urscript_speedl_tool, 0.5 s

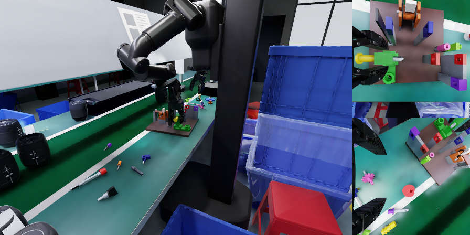R 150 377 1414, -26 95 -15, -49 0 87, 105. L 9 456 1046, 8 96 25, 94 1 -33, 42. Camera 533, 0 38 92, 100 0 0

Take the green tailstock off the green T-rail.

speedl(in_tool([0.000, 0.000, 0.000, 0.00, 0.00, 0.00]), a=5) # right
rq_move(0) # right
speedl(in_tool([-0.001, 0.001, 0.017, 0.00, 0.00, 0.00]), a=5) # left
rq_move(149) # left
